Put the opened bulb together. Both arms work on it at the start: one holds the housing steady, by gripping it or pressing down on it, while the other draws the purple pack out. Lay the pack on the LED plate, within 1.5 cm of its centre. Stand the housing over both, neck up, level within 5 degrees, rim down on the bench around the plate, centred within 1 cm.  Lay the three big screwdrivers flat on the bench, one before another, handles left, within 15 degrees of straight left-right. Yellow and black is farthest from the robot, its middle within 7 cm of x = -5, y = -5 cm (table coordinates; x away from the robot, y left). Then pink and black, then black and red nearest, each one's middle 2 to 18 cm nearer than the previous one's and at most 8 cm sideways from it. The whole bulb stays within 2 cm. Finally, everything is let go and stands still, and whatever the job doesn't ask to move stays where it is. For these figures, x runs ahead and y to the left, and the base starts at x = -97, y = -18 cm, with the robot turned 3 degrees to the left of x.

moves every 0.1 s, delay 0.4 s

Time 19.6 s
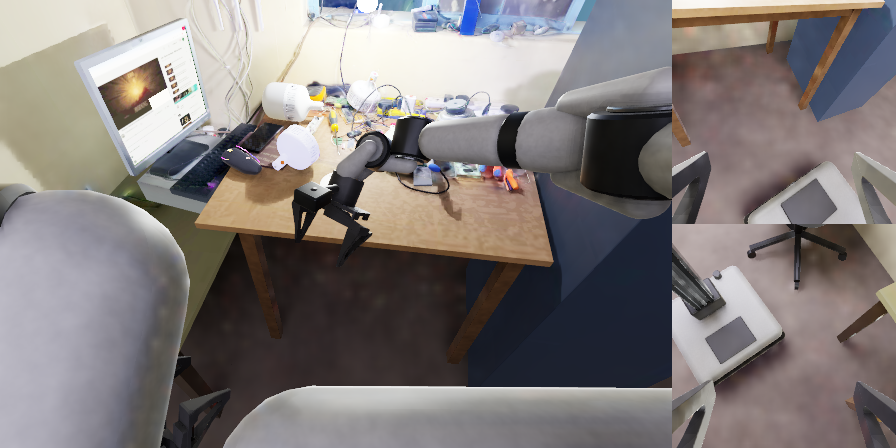C545 R494610344462576447420500559089e565534310 L457618296558549565580479444089e414515249

B519502499
B519502499
B519502499
B519501500
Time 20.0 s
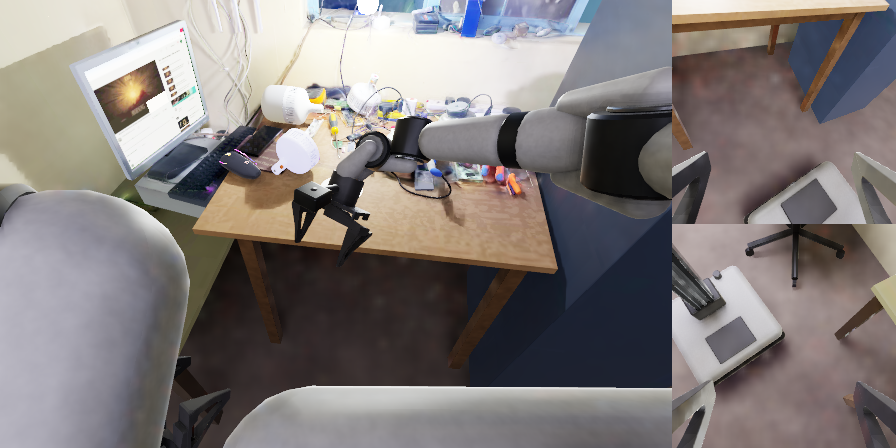C545 R494610344462576447420500559089e565534310 L457618296558549565580479444089e414515249

B519501500
B520501499
B520502499
B520502499
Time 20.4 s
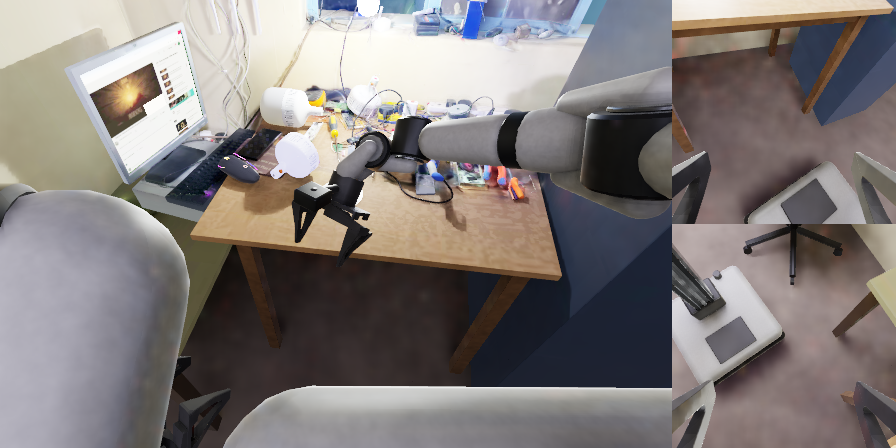C545 R494610344462576447420500559089e566534310 L457618296558549565580479444089e414515249

B519502499
B519502499
B519502499
B519502499
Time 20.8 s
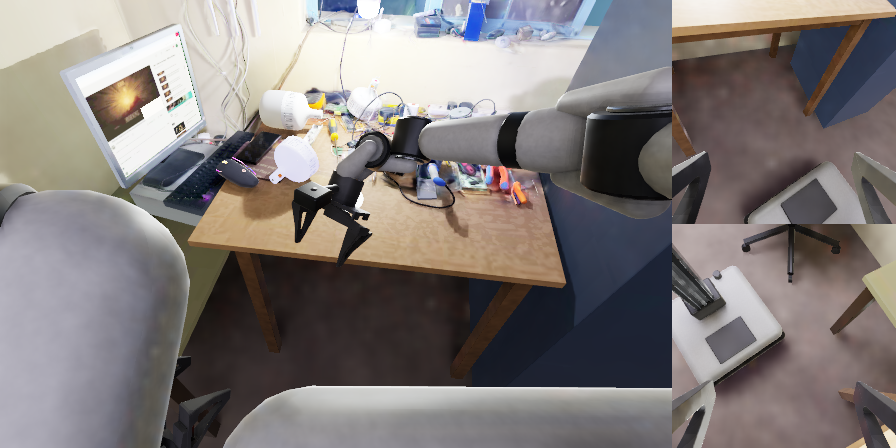C545 R494610344462576447420500559089e566534310 L457618296558549565580479444089e414515249

B519502499
B519502500
B519502500
B519502499
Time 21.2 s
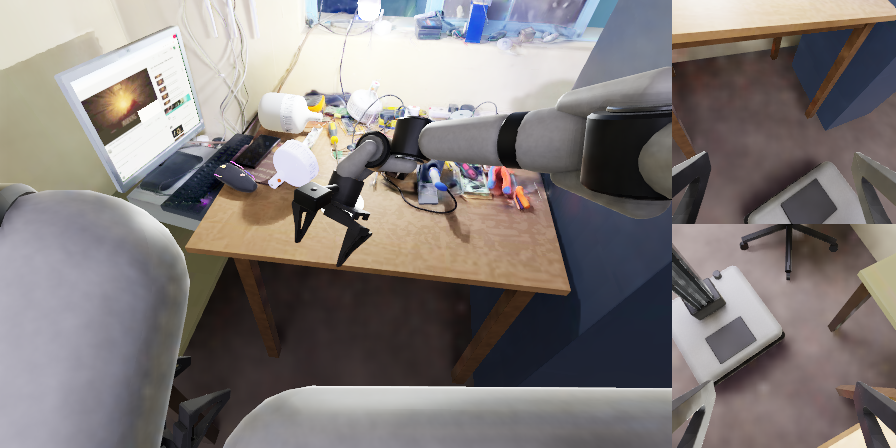C545 R494610344462576447420500559089e565534310 L457618296558549565580479444089e414515249

B520502499
B520501499
B520501499
B519501499
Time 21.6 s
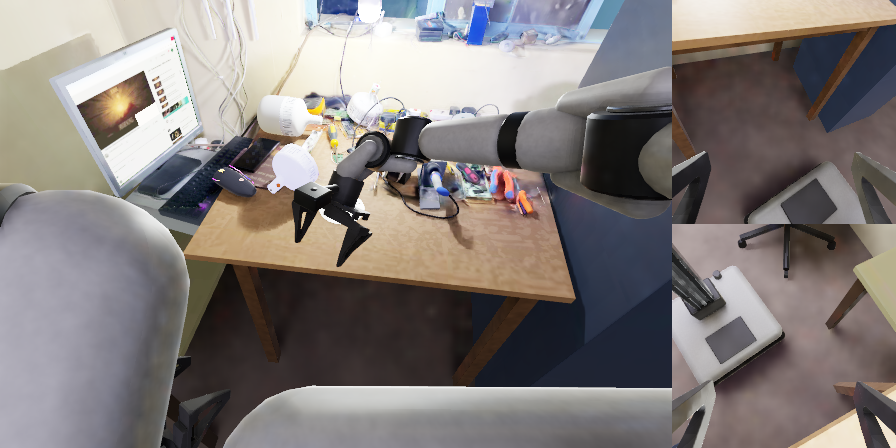C545 R494610344462576447420500559089e566534310 L457618296558549565580479444089e414515249

B519502499
B519502500
B519502500
B519502499
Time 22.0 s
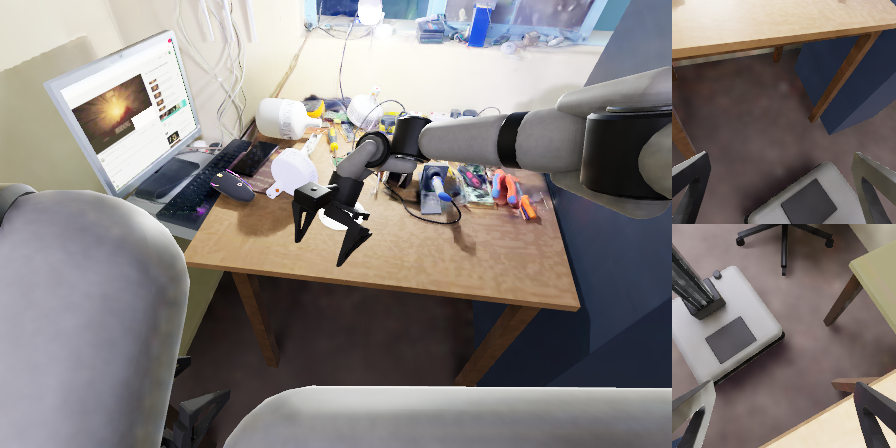C545 R494610344462576447420500559089e565534310 L457618296558549565580479444089e414515249

B519502499
B519502499
B519502499
B520502500
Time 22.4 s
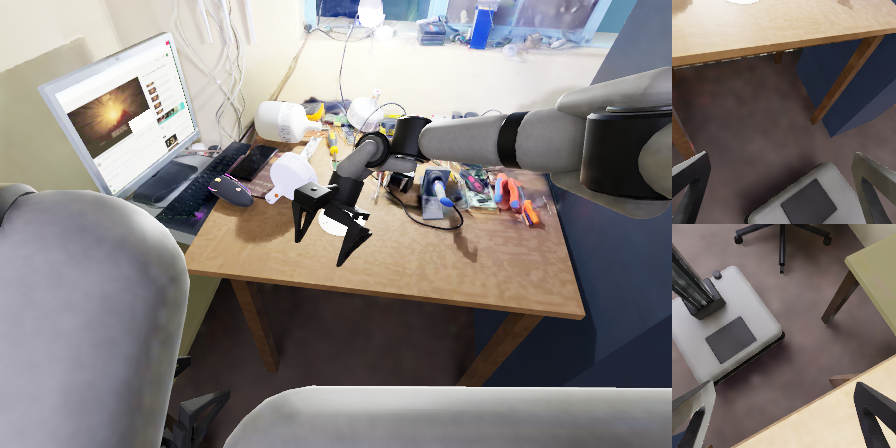C545 R494610344462576447420500559089e565534310 L457618296558549565580479444089e414515249

B520502499
B520502499
B519502499
B519501499
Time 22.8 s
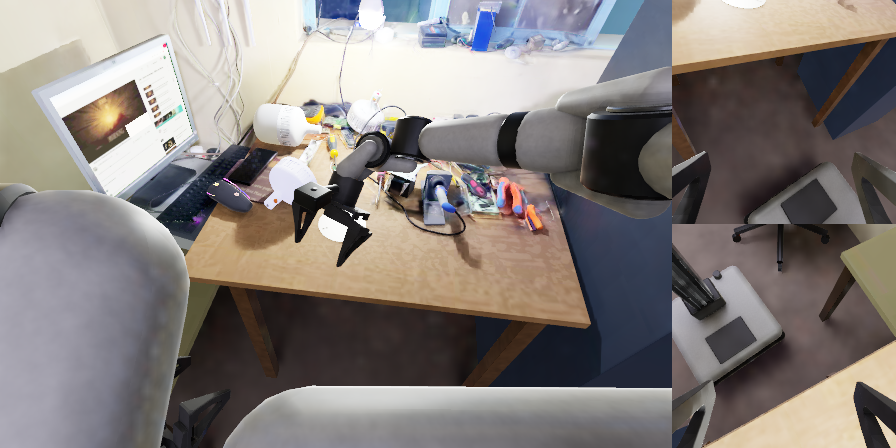C545 R494610344462576447420500559089e565534310 L457618296558549565580479444089e414515249

B519501500
B519501500
B519502499
B519502499
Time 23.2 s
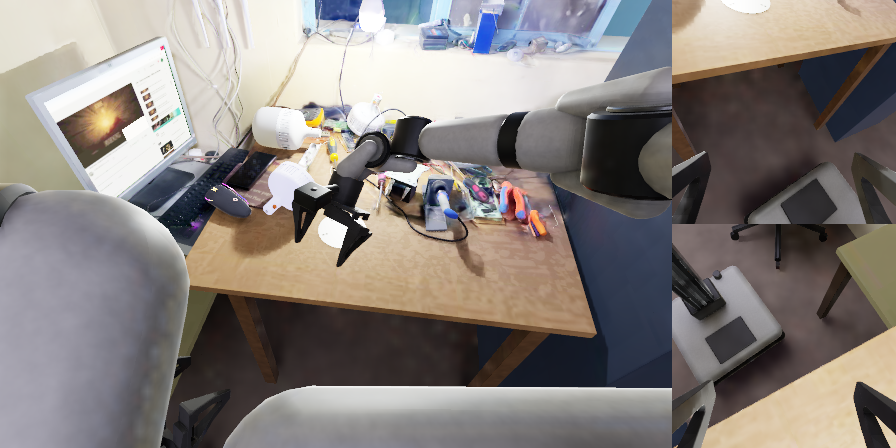C545 R494610344462576447420500559089e565534310 L457618296558549565580479444089e414515249

B519502499
B519502499
B520502499
B520502499
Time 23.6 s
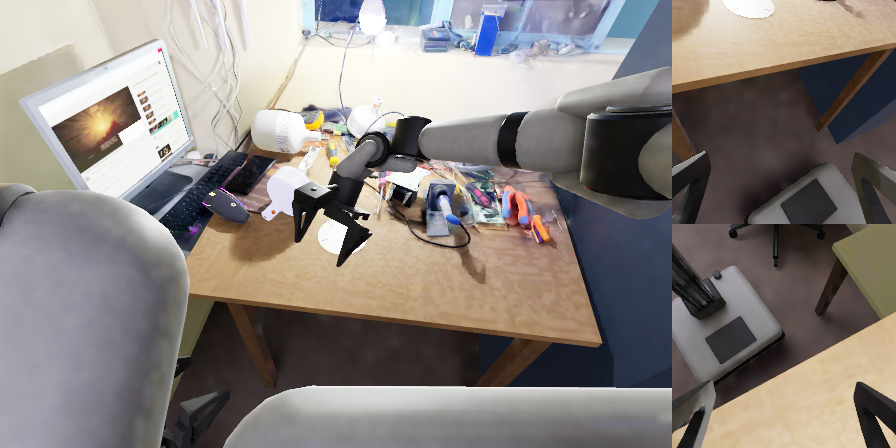C545 R494610344462576447420500559089e565534310 L457618296558549565580479444089e414515249

B520502499
B519502500
B519502499
B519501499
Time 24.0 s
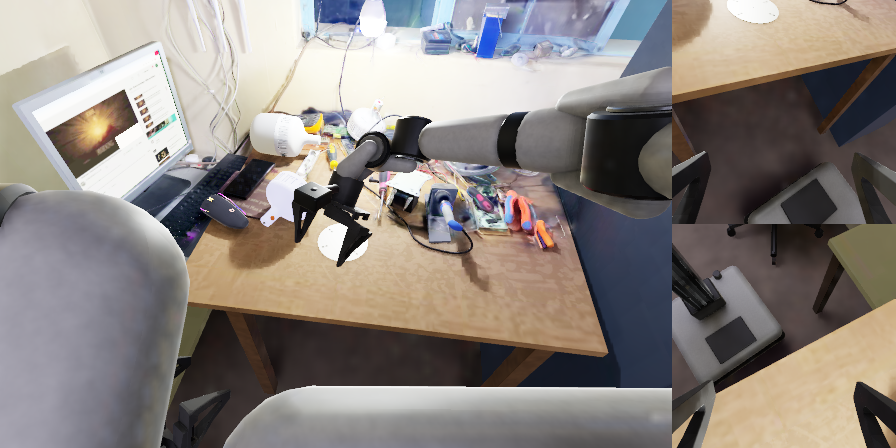C545 R494610344462576447420500559089e565534310 L457618296558549565580479444089e414515249

B519501499
B519501499
B519502499
B519502499
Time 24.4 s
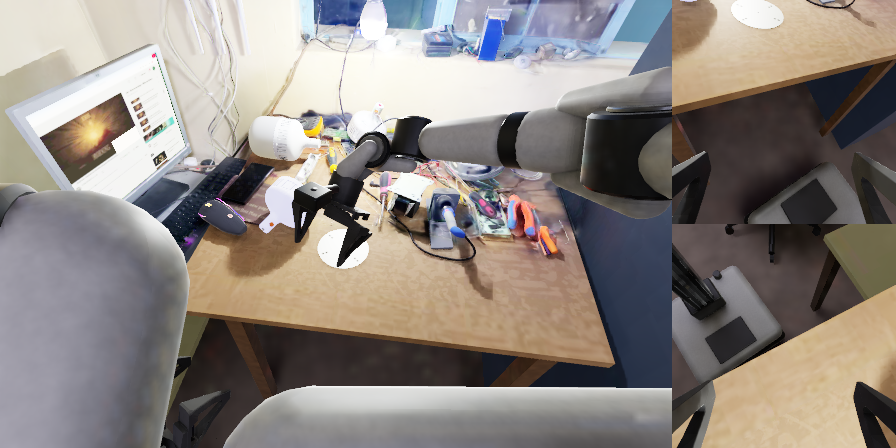C545 R494610344462576447420500559089e565534310 L457618296558549565580479444089e414515249

B519502499
B520502499
B520502500
B520502500
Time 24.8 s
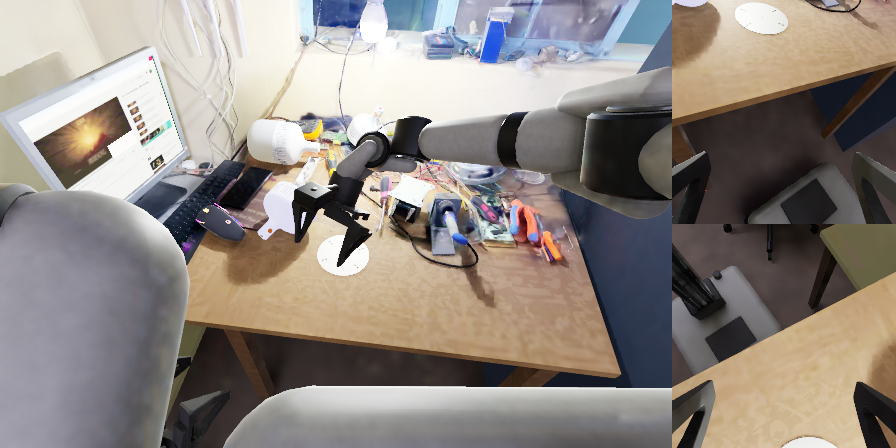C545 R494610344462576447420500559089e565534310 L457618296558549565580479444089e414515249

B519502499
B519502499
B519502499
B519501499
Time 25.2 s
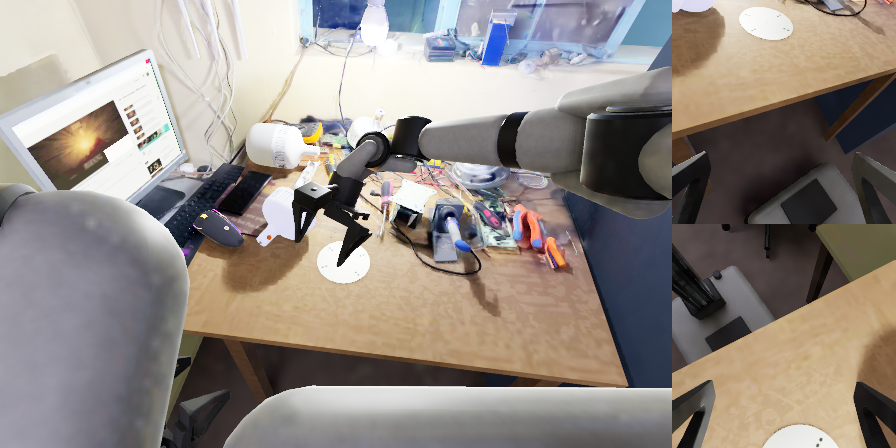C545 R494610344462576447420500559089e565534310 L457618296558549565580479444089e414515249

B519501499
B519501499
B519502499
B519502499
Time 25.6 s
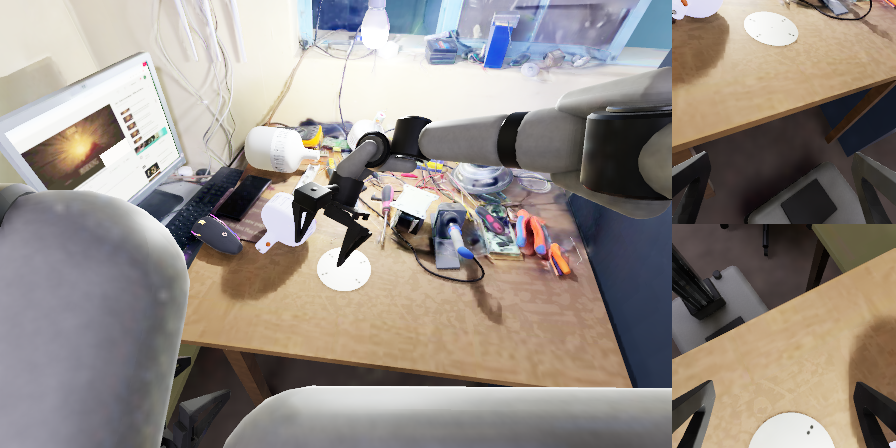C545 R494610344462576447420500559089e565534310 L457618296558549565580479444089e414515249

B520502500
B520502500
B520502499
B519502499
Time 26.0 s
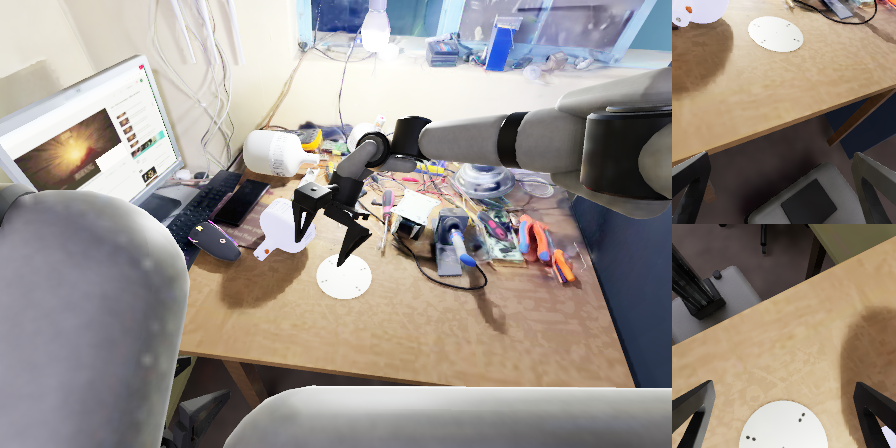C545 R494610344462576447420500559089e565534310 L457618296558549565580479444089e414515249

B519502499
B519502499
B519502499
B519501499
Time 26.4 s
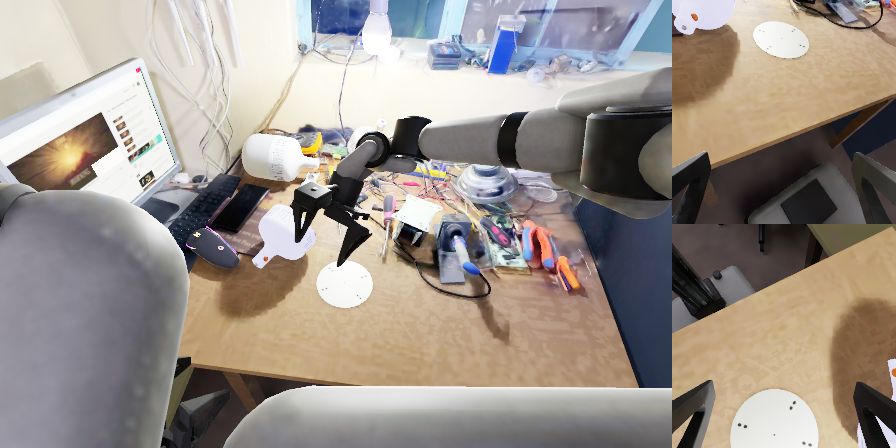C545 R494610344462576447420500559089e565534310 L457618296558549565580479444089e414515249

B519501499
B519501499
B519502500
B519502500
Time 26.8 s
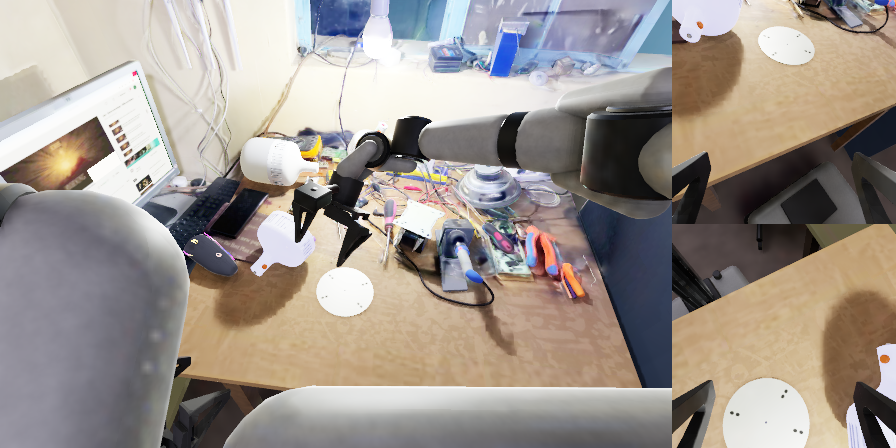C545 R494610344462576447420500559089e565534310 L457618296558549565580479444089e414515249

B520502499
B520502499
B520502499
B519502499
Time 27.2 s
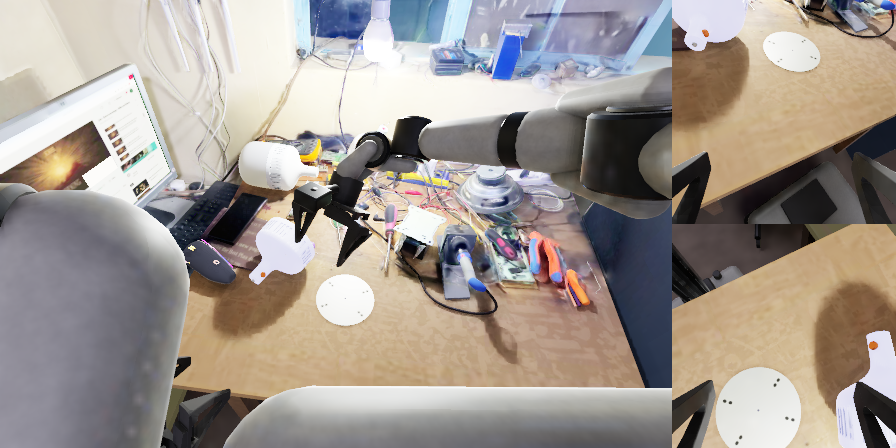C545 R494610344462576447420500559089e566534310 L457618296558549565580479444089e414515249

B519502499
B519502499
B519501499
B519501500
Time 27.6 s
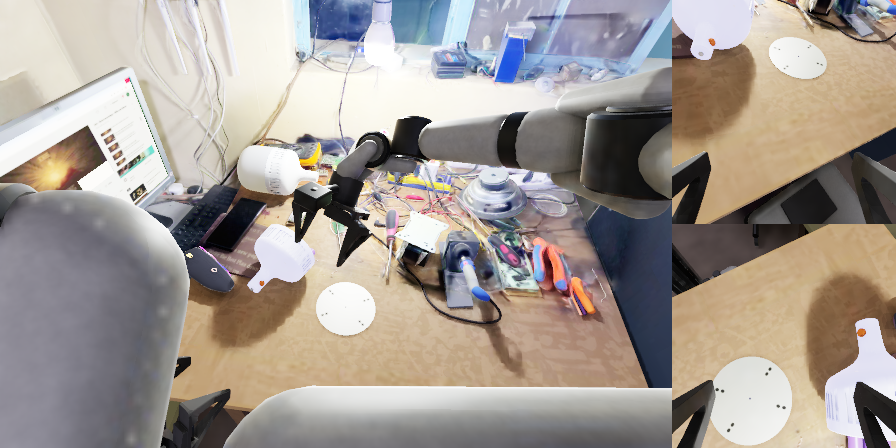C545 R494610344462576447420500559089e565534310 L457618296558549565580479444089e414515249

B519501499
B519502499
B519502499
B520502499
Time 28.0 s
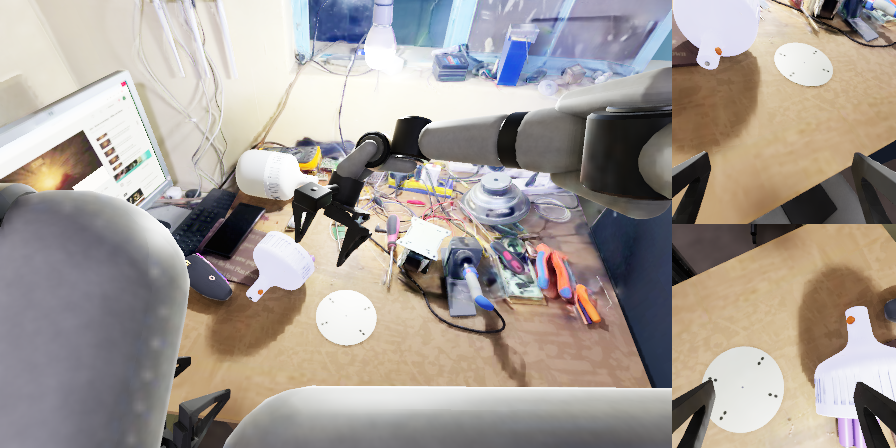C545 R494610344462576447420500559089e565534310 L457618296558549565580479444089e414515249

B520502499
B520502499
B519502499
B519502500
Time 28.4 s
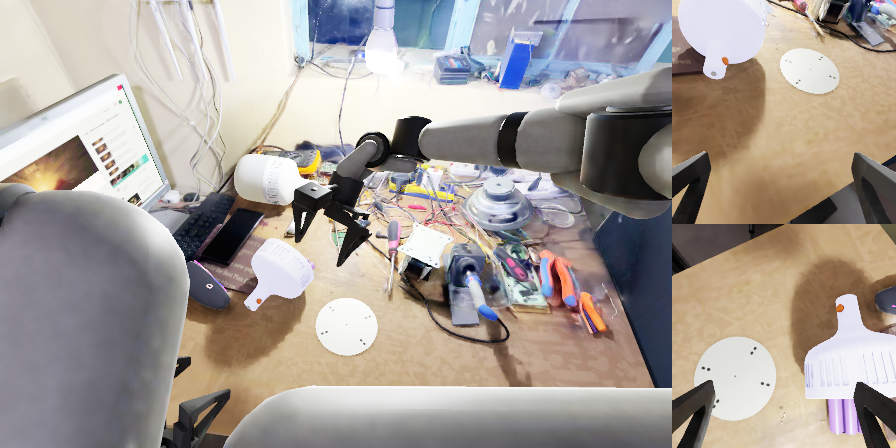C545 R494610344462576447420500559089e565534310 L457618296558549565580479444089e414515249

B519501500
B519501499
B519501499
B519502499
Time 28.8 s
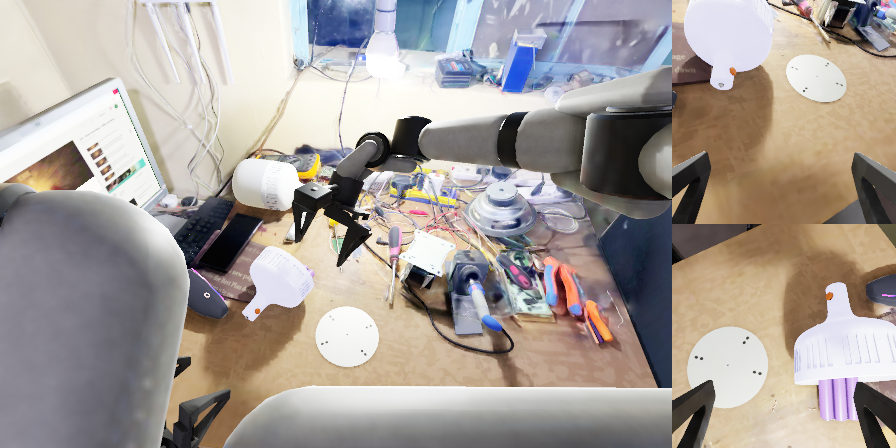C545 R494610344462576447420500559089e566534310 L457618296558549565580479444089e414515249

B519502499
B519502499
B520502499
B520502500
